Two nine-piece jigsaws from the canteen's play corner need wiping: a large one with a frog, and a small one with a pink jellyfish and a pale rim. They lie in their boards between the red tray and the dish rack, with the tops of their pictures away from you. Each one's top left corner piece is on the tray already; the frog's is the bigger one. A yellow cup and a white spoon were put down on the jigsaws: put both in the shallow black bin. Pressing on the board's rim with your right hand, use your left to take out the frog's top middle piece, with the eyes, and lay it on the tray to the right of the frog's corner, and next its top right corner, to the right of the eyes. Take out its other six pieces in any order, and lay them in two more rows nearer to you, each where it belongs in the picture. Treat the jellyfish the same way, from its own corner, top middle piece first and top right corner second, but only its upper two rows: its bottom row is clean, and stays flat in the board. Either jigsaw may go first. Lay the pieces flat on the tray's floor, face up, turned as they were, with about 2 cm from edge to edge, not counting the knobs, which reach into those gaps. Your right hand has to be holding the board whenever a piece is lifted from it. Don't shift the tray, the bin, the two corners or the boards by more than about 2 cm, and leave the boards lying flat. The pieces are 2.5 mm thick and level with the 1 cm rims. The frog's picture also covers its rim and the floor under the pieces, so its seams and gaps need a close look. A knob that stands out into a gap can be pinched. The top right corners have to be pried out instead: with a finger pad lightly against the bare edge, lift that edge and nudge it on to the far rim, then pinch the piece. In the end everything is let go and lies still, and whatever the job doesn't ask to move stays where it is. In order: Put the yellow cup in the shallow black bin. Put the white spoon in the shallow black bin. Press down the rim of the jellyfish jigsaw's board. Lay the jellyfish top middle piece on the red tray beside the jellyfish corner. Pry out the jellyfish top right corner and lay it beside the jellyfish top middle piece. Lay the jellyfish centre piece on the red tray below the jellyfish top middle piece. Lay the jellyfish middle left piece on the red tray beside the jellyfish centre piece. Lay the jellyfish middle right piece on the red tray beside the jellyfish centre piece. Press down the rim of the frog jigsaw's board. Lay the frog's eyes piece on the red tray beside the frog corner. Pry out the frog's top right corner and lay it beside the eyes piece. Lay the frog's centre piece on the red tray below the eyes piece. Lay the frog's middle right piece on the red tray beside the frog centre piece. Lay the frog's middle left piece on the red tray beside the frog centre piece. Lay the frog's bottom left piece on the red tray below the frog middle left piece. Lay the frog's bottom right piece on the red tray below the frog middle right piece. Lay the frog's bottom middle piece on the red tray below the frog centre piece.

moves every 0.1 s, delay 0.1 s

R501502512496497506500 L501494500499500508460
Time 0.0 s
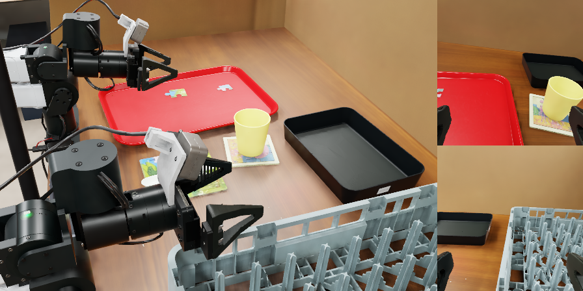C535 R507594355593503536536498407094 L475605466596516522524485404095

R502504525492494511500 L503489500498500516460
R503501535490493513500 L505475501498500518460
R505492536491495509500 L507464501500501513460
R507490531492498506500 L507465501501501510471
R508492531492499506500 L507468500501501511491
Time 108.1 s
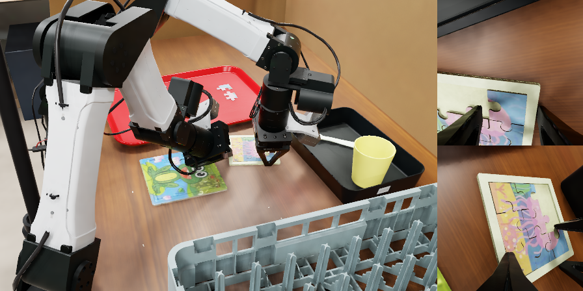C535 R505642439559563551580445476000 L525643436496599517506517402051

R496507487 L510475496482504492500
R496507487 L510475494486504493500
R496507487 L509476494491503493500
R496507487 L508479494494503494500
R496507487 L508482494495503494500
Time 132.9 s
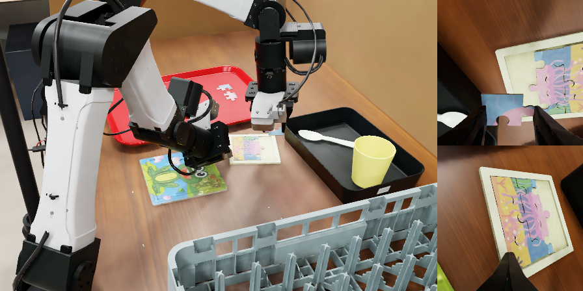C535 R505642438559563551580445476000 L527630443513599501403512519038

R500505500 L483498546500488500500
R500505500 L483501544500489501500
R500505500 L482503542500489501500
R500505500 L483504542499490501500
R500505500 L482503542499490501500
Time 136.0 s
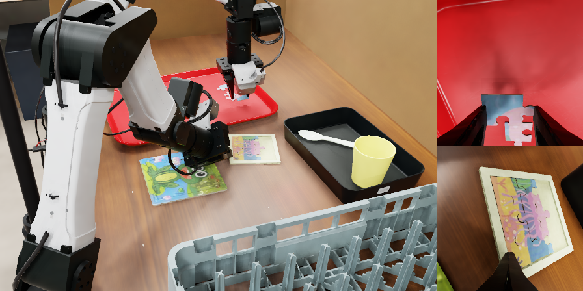C535 R505642438559563551580445476000 L512638493505600505403506475038

R500505500 L491517498497499505500
R500505500 L495511498498499503500
R500505500 L498504499
R500505500
R500505500
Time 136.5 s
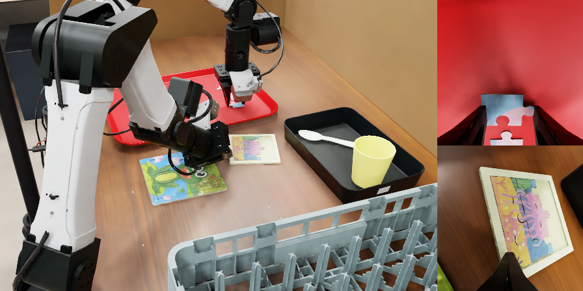C535 R505642438559563551580445476000 L509643492500600503404501474038

R499505500
R500505500 L500502499
R500505500 L499503498499500501500
R500505500 L499504498
R500505500 L499505499
R500505500 L499504499499500501514
R500505500 L500503499499500501511
R500505500 L500503499499500501505
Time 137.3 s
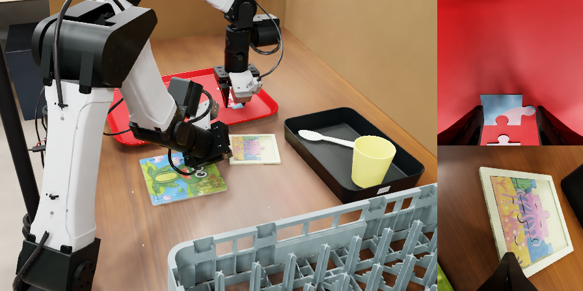C535 R505642438559563551580445476000 L509644492499600502404500473046

R500505500 L501503500
R499505500 L501503500
R499505500 L501503500
R500505500 L505490501501500497500
R500505500 L508478503503500493500
R500505500 L510468504504500491500
R500505500 L512458505505500489500
R500505500 L512454505505500488500
R500505500 L511454504505500488500
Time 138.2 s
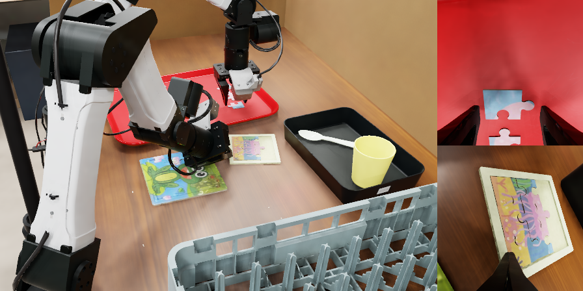C535 R505642438559563551580445476000 L510640492503600503404504473049

R500505500 L511463496503492490500
R499505500 L511470488502484493500
R500505500 L513474477500477494500
R500505500 L516475468500474495500
R500505500 L517475464500473495500
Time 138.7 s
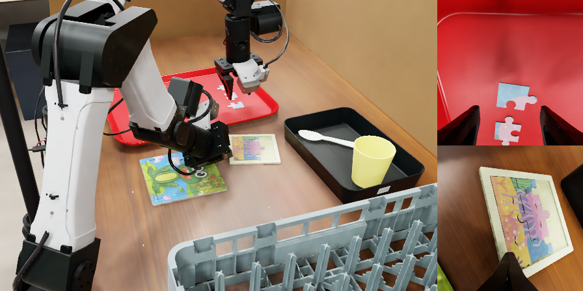C535 R505642438559563551580445476000 L512636487505600504410506457049

R500505500 L519475465500471494500
R500505500 L518477466500470494470
R500505500 L517478466500470495470
R500505500 L517480465500470496487
R500505500 L517482465500469496500
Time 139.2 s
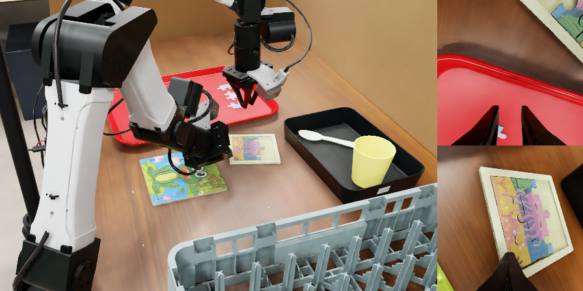C535 R505642438559563551580445476000 L517634473504600503427505432020

R500505500 L517487465500469496500
R500505500 L515490465499469498500
R500505500 L514494465499469498500
R500505500 L515495465499469498500
R500505500 L514500466499471498500
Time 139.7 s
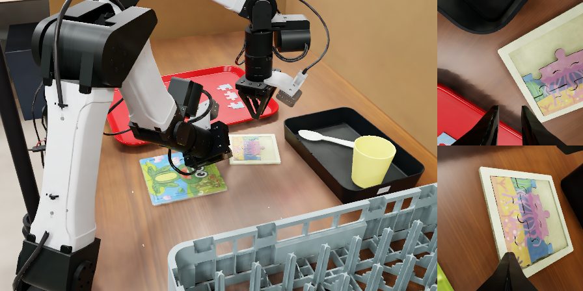C535 R505642438559563551580445476000 L522633458503600502456503410020

R500505500 L513502470499475497500
R500505500 L510502475499479497500
R499505500 L509498483500485497500
R500505500 L510497486499484497500
R500505500 L511497487499484496500
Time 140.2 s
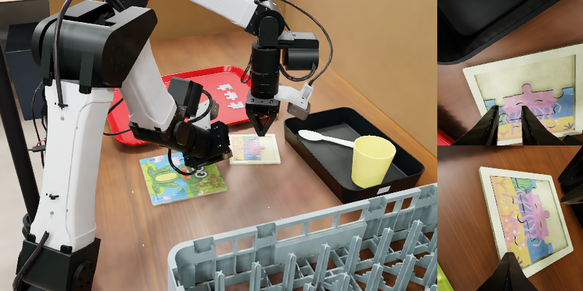C535 R505642438559563551580445476000 L523637448500600501484501401020

R500505500 L511497487499484496500
R500505500 L510494488500488496500
R499505500 L508495491500493497500
R500505500 L507496494501497497500
R500505500 L507498496501499498500
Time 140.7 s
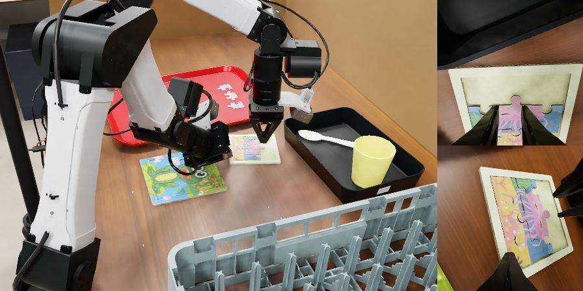C535 R505642438559563551580445476000 L524640446499600500499500400020

R500505500 L506499496
R500505500 L506498496
R499505500 L506495496
R499505500 L505494496
R499505500 L504494496
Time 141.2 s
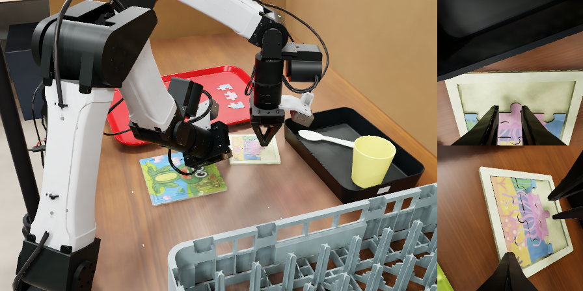C535 R505642438559563551580445476000 L525642446499600500500500400020

R500505500 L504494496
R500505500 L504494496
R500505500 L504494496
R500505500 L503494496
R499505500 L503494498
R500505500 L503494500
R500505500 L502494502
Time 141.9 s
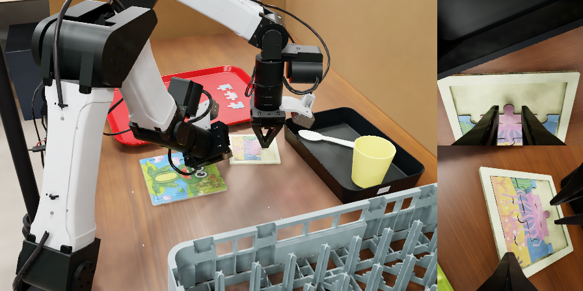C535 R505642438559563551580445476000 L525642444500600500498500400020

R500505500 L503494502
R500505500 L502494501
R499505500 L502494501
R500505500 L502495501
R500505500 L502495501
R500505500 L502495501
R500505500 L502495501
R499505500 L502495500
R500505500 L502496500
R500505500 L501498500
R500505500
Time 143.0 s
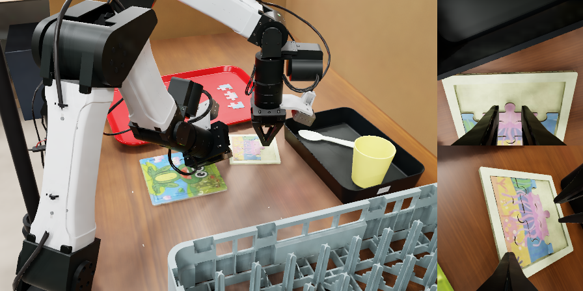C535 R505642438559563551580445476000 L525640445501600501498501400020

R499505500
R499505500
R500505500
R500505500 L499503500500500502500
R500505500 L498506501
R499505500 L497509501500500503500
R499505500 L494513501500500505500
R499505500 L493516501500500506500
R500505500 L493519501500500506500
R500505500 L492522501500500507500
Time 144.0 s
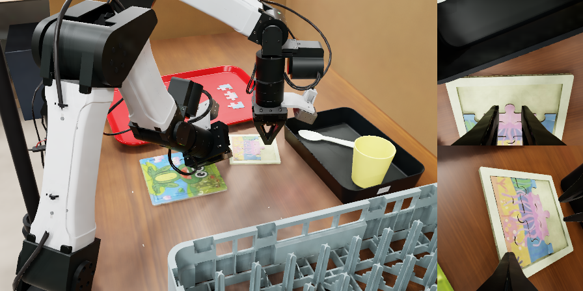C535 R505642438559563551580445476000 L526639445502600501499501400020

R499505500 L491522501500500507500
R500505500 L491522501500500507500
R500505500 L491521501500500507500
R499505500 L491521501500500507500
R500505500 L491521501500500507500
R500505500 L493518501500500506500
R500505500 L496510500500500503500
R499505500 L498503500
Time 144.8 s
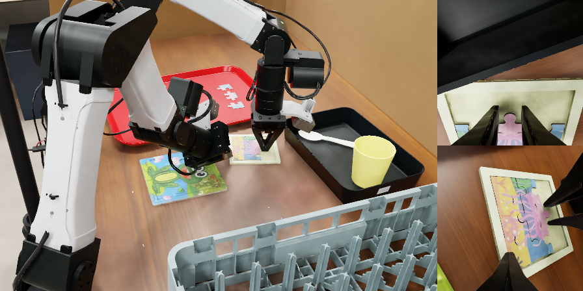C535 R505642438559563551580445476000 L525644445498600501498501400020

R500505500 L498503500
R500505500 L498503500
R499505500 L498503500
R500505500 L498503500
R499505500 L498503500
R500505500 L498503500
R500505500 L498503500
R500505500 L498503501
R500504500 L498503500
R499505500 L498503500
R499505500 L498503500
R500505500 L498503500
R500505500 L498503500
R499505500 L498503500
R499505500 L498502500
R500505500 L498502500
R500505500 L498502500500500501487
R500505500 L498502500500500501487
R499505500 L499502503501500501495
R499505500 L499502502
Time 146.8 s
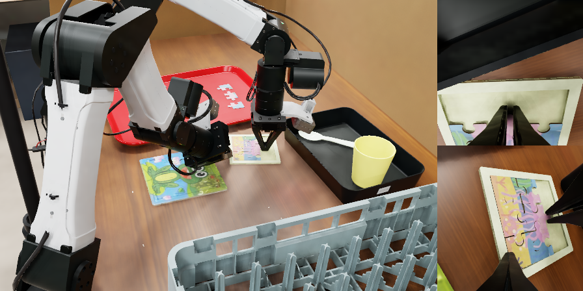C535 R505642438559563550580445476000 L525644444498600500498500400007

R500505500 L499502502
R499505500 L499502502
R499505500 L502490502501500497500
R500505500 L506477502501500494500
R500505500 L507468502501500492500
R499505500 L509458502501500489500
R499505500 L511453502500500488500
R500505500 L512449502500500487500
R499505500 L512454501500500488500
R499505500 L510460501500500489500
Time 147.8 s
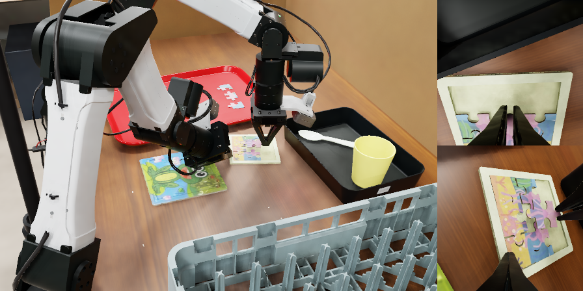C535 R505642438559563550580445476000 L525640444501600500498500400007

R500505500 L509465501500500491500
R500505500 L509466501501500491500
R499505500 L509467501501500491500
R499505500 L510467502500500491500
R500505500 L509469502500500492500
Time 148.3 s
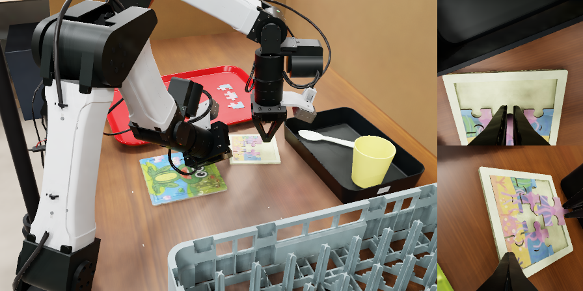C535 R505642438559563550580445476000 L526638444503600500498500400007

R499505500 L507477501500500494500
R499505500 L506486501500500495500
R500505500 L505493500
R500505500 L502497500
R499505500 L502499500
